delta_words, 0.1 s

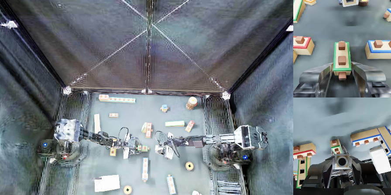R 92 1141 224, -70 71 -4, -16 -21 -96, 30. L -21 1230 243, 81 58 -3, -4 0 -100, 31. Camera 1246, 2 90 44, 100 -2 0

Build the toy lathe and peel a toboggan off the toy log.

R left 2 up 2 away 11 tipaway 12 cw 3 tipleft 6 close 30 L left 9 down 13 away 2 tipleft 2 close 31
